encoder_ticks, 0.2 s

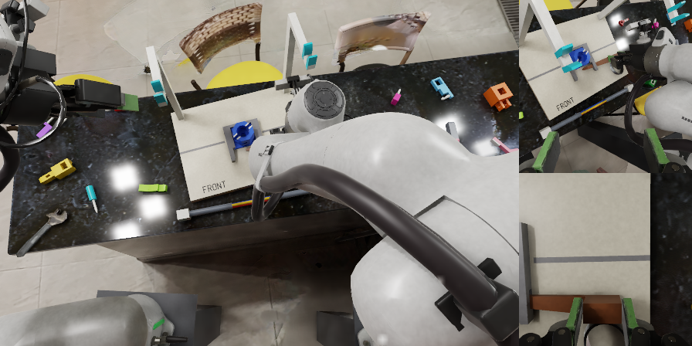R joints 63 19 -29 -141 30 172 -8, 474 -59 54, 25 8 -96, 28 -96 -1, 35. L joints 12 -54 1 -152 -37 108 24, 344 239 422, 32 -53 -78, -12 -85 52, 73. Camera 75 5 917, 32 2 -95, 4 -100 -1
2763,2264,1719,439,2394,4003,1961,35,2189,1429,2055,321,1623,3272,2321,73

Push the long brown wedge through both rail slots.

2762,2264,1718,439,2394,4003,1959,0,2189,1429,2055,321,1623,3272,2321,73
